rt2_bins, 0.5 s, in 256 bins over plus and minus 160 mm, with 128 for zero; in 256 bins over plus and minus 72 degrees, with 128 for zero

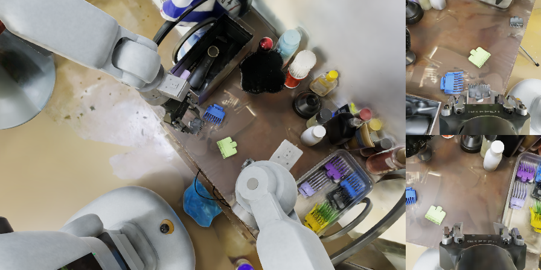R 464 -37 109, 22 2 -97, 29 -96 4, 62. L 404 173 51, 18 -41 -89, -88 -47 3, 43. Camera 306 -6 962, 11 15 -98, 82 -57 0

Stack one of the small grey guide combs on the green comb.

0 125 168 109 127 132 116 103 128 128 128 128 128 128 178
